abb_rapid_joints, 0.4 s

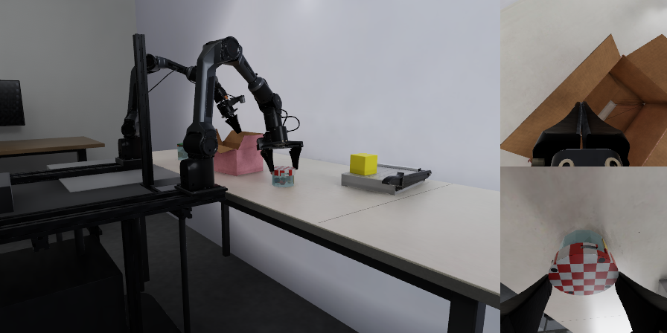R joints 9 101 -53 -21 55 -57, 282 -340 63, -8 -33 -94, 97 -24 0, 81. L joints -35 102 -76 -4 39 6, 353 22 160, 37 -32 -87, -65 -76 1, 0. Camera -471 -1174 271, 58 79 -18, 80 -60 -1
T_ROB_R: MoveAbsJ [8.8,101.4,-53.5,-20.9,54.8,-56.8], vmax, fine, tool0;
T_ROB_R: g_MoveTo 80.6;
T_ROB_L: MoveAbsJ [-35.2,101.7,-75.5,-4.0,38.6,6.4], vmax, fine, tool0;
T_ROB_L: g_MoveTo 0.0;

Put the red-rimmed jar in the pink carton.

T_ROB_R: MoveAbsJ [10.5,95.2,-54.1,-17.9,56.8,-47.6], vmax, fine, tool0;
T_ROB_R: g_MoveTo 40.1;
T_ROB_L: MoveAbsJ [-31.9,90.7,-66.1,-3.2,38.6,5.5], vmax, fine, tool0;
